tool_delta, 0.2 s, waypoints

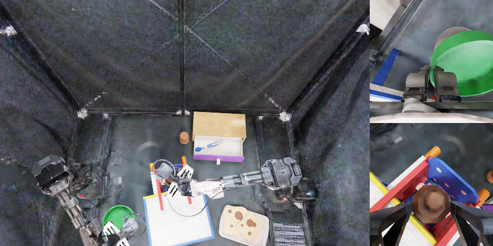R -56 1051 230, -41 85 33, 56 -6 83, 50. L -242 1128 16, 23 94 25, -69 -3 72, 5. Camera 1260, 0 90 43, 100 0 0

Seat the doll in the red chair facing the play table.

R512508499508496505459 L499501502498500500495
